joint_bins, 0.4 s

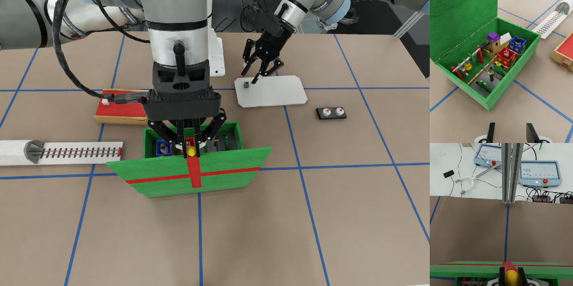R joints 46 -25 86 -101 99 56, 659 -14 356, 42 2 -91, 6 -100 1, 21. L joints -23 -96 -129 -120 -90 -28, 348 172 232, 36 -44 -82, -77 -63 0, 44. Camera 804 7 707, -41 7 -91, 6 100 5

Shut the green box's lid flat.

123 124 138 122 125 131 0 128 128 128 128 128 128 128
